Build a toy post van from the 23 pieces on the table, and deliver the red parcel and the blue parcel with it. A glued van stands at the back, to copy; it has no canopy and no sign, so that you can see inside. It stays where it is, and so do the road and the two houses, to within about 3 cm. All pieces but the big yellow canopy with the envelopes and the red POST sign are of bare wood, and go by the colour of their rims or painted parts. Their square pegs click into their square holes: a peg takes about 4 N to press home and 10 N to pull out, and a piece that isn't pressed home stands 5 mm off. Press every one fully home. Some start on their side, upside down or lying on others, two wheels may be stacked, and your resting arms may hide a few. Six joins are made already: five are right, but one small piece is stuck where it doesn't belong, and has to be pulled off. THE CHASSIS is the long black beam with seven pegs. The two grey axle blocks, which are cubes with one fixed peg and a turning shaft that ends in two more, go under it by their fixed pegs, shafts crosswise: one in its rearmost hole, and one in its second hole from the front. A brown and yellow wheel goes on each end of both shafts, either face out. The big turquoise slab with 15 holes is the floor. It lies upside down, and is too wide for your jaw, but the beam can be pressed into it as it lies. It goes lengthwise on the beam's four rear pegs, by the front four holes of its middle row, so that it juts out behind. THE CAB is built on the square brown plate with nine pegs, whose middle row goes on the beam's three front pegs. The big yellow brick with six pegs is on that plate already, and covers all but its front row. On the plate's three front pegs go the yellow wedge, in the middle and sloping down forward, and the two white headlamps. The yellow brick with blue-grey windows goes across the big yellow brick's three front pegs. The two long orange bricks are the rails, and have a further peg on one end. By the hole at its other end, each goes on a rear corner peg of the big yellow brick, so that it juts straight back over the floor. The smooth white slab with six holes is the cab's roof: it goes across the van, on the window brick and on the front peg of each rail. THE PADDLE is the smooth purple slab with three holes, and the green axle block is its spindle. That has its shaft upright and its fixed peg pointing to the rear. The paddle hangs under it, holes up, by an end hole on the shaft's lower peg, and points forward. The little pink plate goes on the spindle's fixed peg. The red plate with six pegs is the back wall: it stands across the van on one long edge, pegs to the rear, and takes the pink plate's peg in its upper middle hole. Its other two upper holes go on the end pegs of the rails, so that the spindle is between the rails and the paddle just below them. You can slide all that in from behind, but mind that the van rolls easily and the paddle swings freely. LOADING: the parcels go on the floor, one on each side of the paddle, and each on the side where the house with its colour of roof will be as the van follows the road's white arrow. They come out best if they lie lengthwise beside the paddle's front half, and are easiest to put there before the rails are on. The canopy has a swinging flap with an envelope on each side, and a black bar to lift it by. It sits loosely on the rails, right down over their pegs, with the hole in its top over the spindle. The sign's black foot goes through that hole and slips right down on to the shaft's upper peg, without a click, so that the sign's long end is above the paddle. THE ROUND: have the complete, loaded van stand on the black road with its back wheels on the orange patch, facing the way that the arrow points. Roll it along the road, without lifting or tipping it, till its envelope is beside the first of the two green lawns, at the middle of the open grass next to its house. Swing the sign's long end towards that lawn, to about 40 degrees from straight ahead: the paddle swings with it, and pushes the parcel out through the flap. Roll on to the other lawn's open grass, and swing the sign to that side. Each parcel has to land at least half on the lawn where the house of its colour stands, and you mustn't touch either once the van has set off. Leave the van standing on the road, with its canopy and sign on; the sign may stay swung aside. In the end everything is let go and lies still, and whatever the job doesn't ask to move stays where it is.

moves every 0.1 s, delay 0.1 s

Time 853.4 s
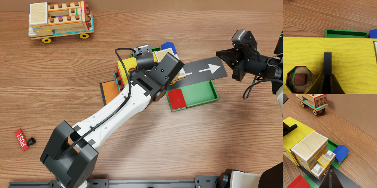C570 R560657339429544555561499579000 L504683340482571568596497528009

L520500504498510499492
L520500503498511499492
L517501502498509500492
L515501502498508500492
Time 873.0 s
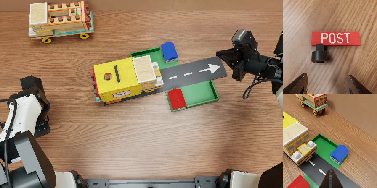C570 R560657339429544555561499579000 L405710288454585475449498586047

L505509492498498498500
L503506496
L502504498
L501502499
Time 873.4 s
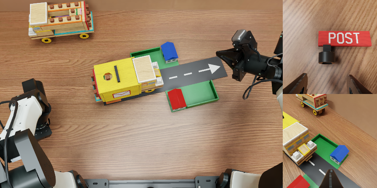C570 R560657339429544555561499579000 L406712286456585473448500585047

hold
hold
hold
L497508498499500503500
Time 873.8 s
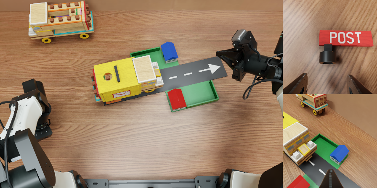C570 R560657339429544555561499579000 L406712286456586473447500585047

L495514497498500505500
L495512494496500505500
L493508494497500504500
L491506496498501504500
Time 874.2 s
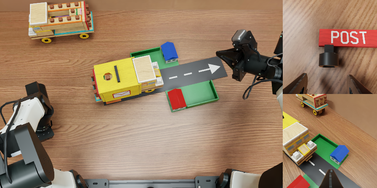C570 R560657339429544555561499579000 L406717285454584472447499585047

L491506495498501503500
L492506494497502502500
L493503495497502502500
L493503495497502501500
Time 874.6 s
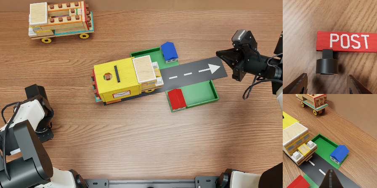C570 R560657339429544555561499579000 L404720284453584472446498584047

L493503496497502501500
L492504495498502501500
L494503496498502502500
L496500496497502501500
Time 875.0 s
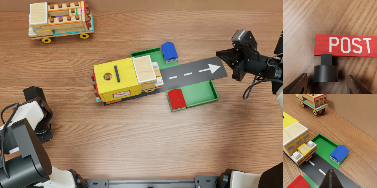C570 R560657339429544555561499579000 L402722284453584472446498584047

L497499498497502501500
L497499498497502501500
L497499498498502501500
L497499498
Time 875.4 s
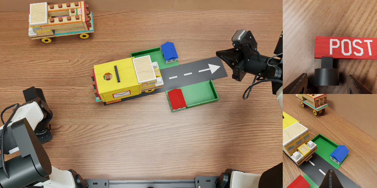C570 R560657339429544555561499579000 L402722283453584472446498584047

L498499499
L498499499
L499499499
hold
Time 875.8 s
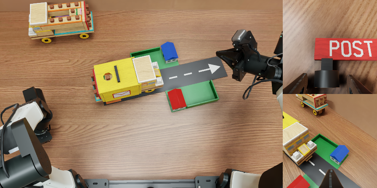C570 R560657339429544555561499579000 L402722283452583471448499585047

hold
L499499501500500501460
L499499501500500500460
L500499501500500500475
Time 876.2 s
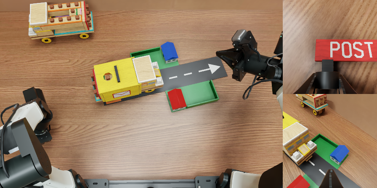C570 R560657339429544555561499579000 L402722283452583471448499585023

L500499501500500500477
L500499501500500500477
L500499501500500500477
hold
L499499502
L499499502
L499499502
L499499502
L499499502
L499499502
L499499502
L499499502
L499499502
hold
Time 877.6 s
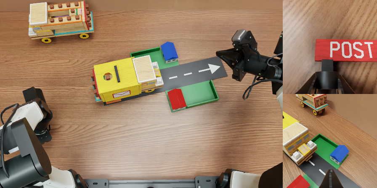C570 R560657339429544555561499579000 L402722283452583471448499585023

hold
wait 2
R490500493488502504500 L501493500
R479499485476504509500 L502485500
R465496477461509512540 L511472503502510500490
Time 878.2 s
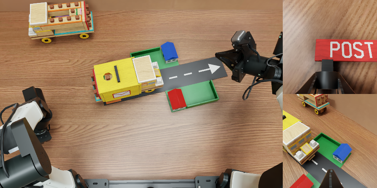C570 R557659336427548549561512579000 L402721282453583469448502585023

R458490474452513513540 L519460508506520501490
R454490472445519510540 L535456513508536502490
R454491472441523507540 L550463509504548501490
R454495472439527501540 L557472505500555503490
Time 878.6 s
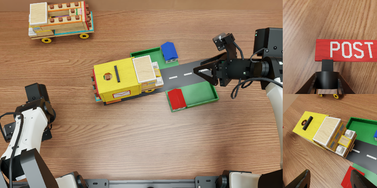C570 R540655324424560525563556554068 L410705288443582494476490596023

R454500473437529496526 L557475505500557505490
R453503474439533489511 L557478505499557508490
R453503474441535484500 L556479505499557511490
R459508479451533482500 L554480505500555515490
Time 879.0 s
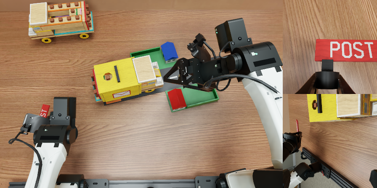C570 R522654311432573497574568496093 L431694293447577536538483591023

R464513485461530482500 L552480505502554518490
R476518494475522486500 L551481506504552521490
R485518499486516490500 L550482506506551523490
R494513503493510494500 L550481508510549526490
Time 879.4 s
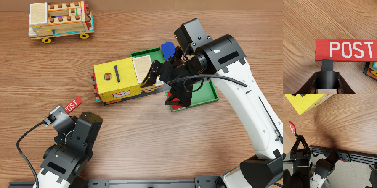C570 R511657306440579486577551462093 L450684297468564570584486552023

R499511504496507495500 L550482508513548528490
R501511502497504496500 L550484508516546531490
R501510503498502496500 L550486507518545533490
R501509502499501496500 L550490506520542536490
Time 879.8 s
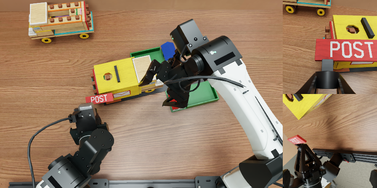C570 R510658307441579487575549456093 L470673302498540592600497503023

R501508502499501497500 L551493505522540537490
R501508502499500497500 L552498504522537536490
R501507502 L552502502521535535490
R500505502 L547511500517530531490
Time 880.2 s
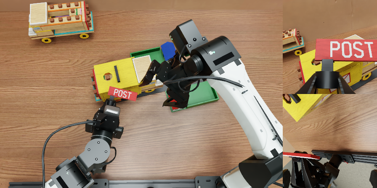C570 R511659307442581487576547456093 L484665306521513597594526477023

R500502500 L540514498514526526490
L527516495508519518490
L516514494504513512490
L509512493501508507490
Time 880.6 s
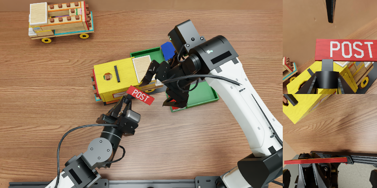C570 R511660308443581486577546455093 L494667306536508593581547464023

L506509494501506504490
L505508495500505502490
L504508495500505501490
L503507495500504501490
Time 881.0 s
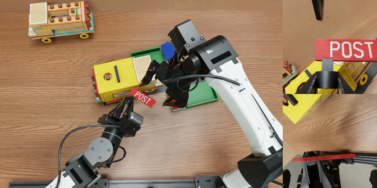C570 R511660308443581486577546455093 L495668306539509592578549462023

L502503497
hold
hold
hold
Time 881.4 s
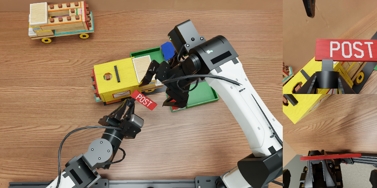C570 R511660308443581486577546455093 L495669305541509591577550460023

hold
hold
R496505498503498502500
R493510495505497504500
R490513493504497504500
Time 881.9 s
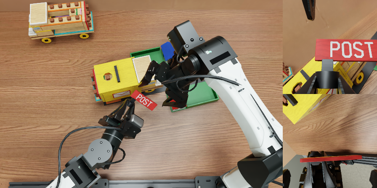C570 R509663308443581487577547457093 L495669305541509591577550460023

R491508493503498503500
R493502495502500503500
R494502496
R494501497
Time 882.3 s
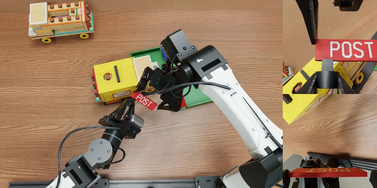C570 R507667306442580486578549460093 L495669305541509591577550460023

R494500497
R495499497
R496500498
R496500498
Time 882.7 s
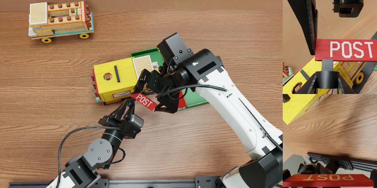C570 R504669306442580486577549460093 L495669305541509591577550460023

R497500498
R498498498
R500496499
R500494500502502502500
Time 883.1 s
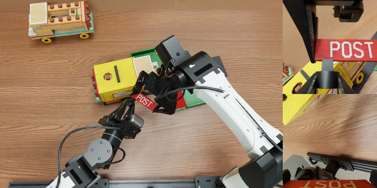C570 R503671305442580486577549460093 L495669305541509591577550460023

R500494500502502502500
R501494500
R501494500
R501495500
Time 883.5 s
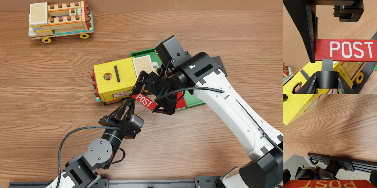C570 R503670305441580487577550460093 L495669305541509591577550460023

R501497500
hold
hold
hold
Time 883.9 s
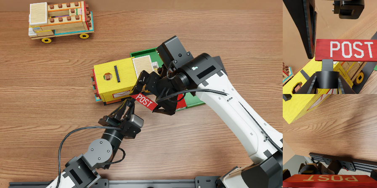C570 R504669305440579488576551460093 L495669305541509591577550460023

R500500500500500500460
R500500500500500500460
R500500500500500499460
R500500500500500500460
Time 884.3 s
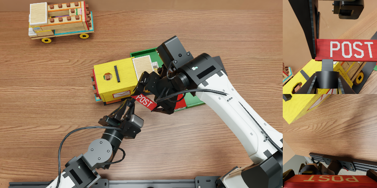C570 R504669305440579488576551460083 L495669305541509591577550460023

R500500501500500500460
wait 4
L500500500499500500531
L500500500500500500531
L500500500500500500524
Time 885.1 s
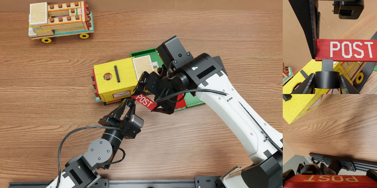C570 R504669305440579488576551460083 L495669305541508591577550460052

hold
hold
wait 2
L497500493
L494499486
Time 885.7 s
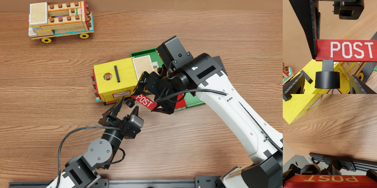C570 R504669305440579488576551460083 L495669305541509591577550460053

L491498482
L492499481
L488503489497500507500
L484506496495500514500
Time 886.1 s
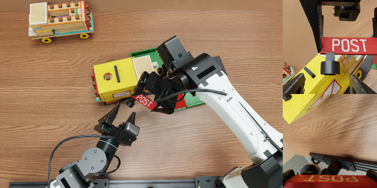C570 R504669305440579488576551460083 L492669299542511590575551459053

L478502506491505524500
L476490513489511529500
R500494505502499499490 L477487516483519529500
R500489510503498498490 L483493515478527528500
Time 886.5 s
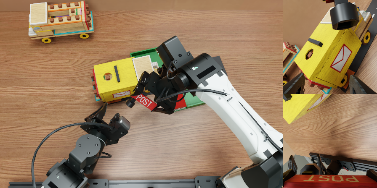C570 R504669305440579488576551459083 L477676303528543586558564449053

R491488523514492491490 L485497516473533518500
R482491533525487485490 L485497519471536509500
R472498542536482478490 L484495523475535493500
R470503546543479472490 L482493528480532481500
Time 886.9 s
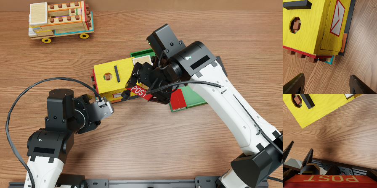C570 R497663313449586498584549478083 L464682309533581548536536414053

R470506550547479468490 L478493530489523467500
R473507554548480466490 L475490536498515458500
R479510551544483468490 L475490536508504453500
R485512547539487470490 L475489538516495452500
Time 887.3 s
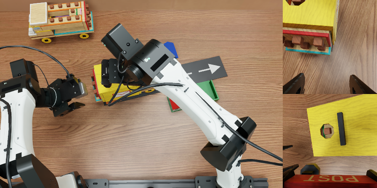C570 R483665326471591529595525518083 L451687316566571525534501406053

R495514535528492478490 L481485532520490459500
R501515523518496485490 L484482529520487466500
R506511513509499490490 L492480521517491478500
R508510506504500493490 L499484513511495485500
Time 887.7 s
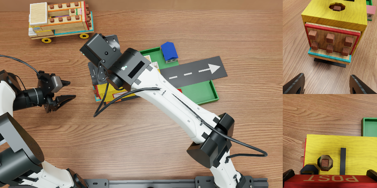C570 R479669333481586547596505529083 L444686324581541542546500411053

R506506504503500495490 L503490507506498491500
R505506502502500496490 L502495505504499493500
R504505502502500497490 L502497503502499495500
R504505502 L502498502502500495500
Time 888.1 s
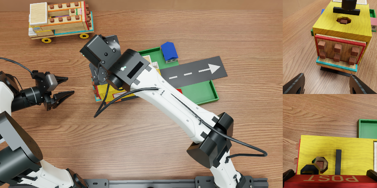C570 R480670334483586548596503529083 L445684325582535545547501412053

R503502501 L502499501501500496500
R502498500 L501500501
R501496500
R501496500
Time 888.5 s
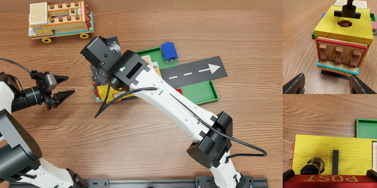C570 R481672334485586549596500529083 L445684326583531545547501412053

R501496500
R500495499
R500495499
R500496499
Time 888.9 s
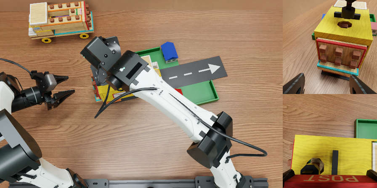C570 R481671334485586549596500529083 L445684326583531545547501412053

R500497500
hold
hold
hold
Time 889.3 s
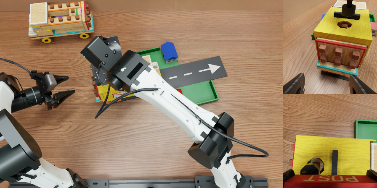C570 R481670334485585550596500529083 L445684325584531545547501412053

R500504501499503500490
R501506502499505500490
R501507503499505500490
R502509504499505500490
R502511506499504500490
R501512505
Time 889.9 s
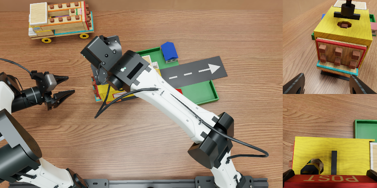C570 R481670335485585550596501526083 L445684325584531545547501412053

R502514504
R502515504
R503514503
R502511503
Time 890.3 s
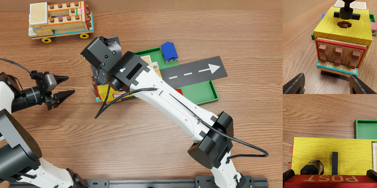C570 R481673335485585550597501526083 L445684325584531545547501412053

R503509503
R502507503
R502506503
R502506503
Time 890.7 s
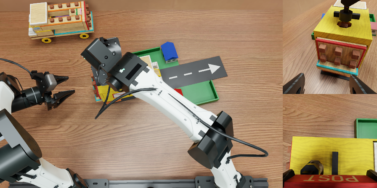C570 R481673335486585550597501526083 L445684325583532545547501412053

R502506503
R502506503
R502506503
R502506502
R501505502
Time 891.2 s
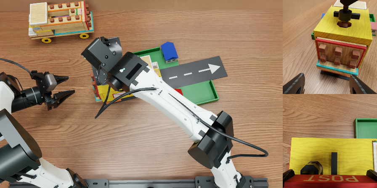C570 R481674335486585550597502524083 L445684325583532545547501412053

R501505501
R500503501
R500504500
R499503500
R499504500
R499503500
R499503500
R499502500
hold
